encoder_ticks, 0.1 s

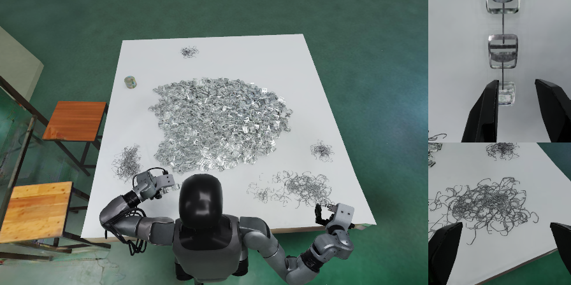R joints 26 -37 -89 -21 19 70 70, 81 -442 165, 78 -25 -58, -34 -94 -5, 82. L joints -38 84 -32 -37 -12 70 -68, 195 217 31, -2 -10 -99, -94 -33 5, 33. Camera -121 -19 1038, 49 -1 -87, -2 -100 0
2343,1630,1032,1809,2261,2848,2849,82,1611,2999,1680,1630,1910,2839,1275,33

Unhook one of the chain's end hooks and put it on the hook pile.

2345,1629,1029,1808,2264,2845,2850,82,1594,3001,1680,1632,1914,2846,1276,32
